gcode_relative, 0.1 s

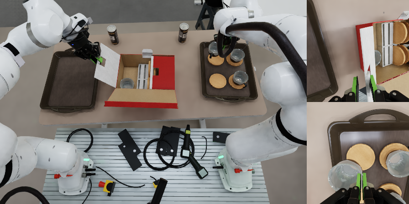R 544 -399 121, 0 -1 -100, -8 -100 1, 6. L 418 238 220, -10 -39 -92, -7 -92 39, 25. Camera -151 -9 959, 42 0 -91, -4 -100 -1

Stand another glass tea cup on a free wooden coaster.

T1 G91 G1 X1.2 Y-5.9 Z-5.8 A0.0 B0.0 C0.0 S0.5
